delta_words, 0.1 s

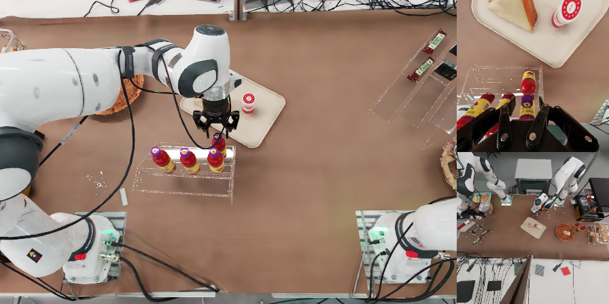R -58 819 345, -1 94 -34, 100 0 -1, 58. Camera 1008, -3 94 33, 100 3 0

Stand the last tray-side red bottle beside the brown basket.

R down 7 near 3 tipaway 0 open 1
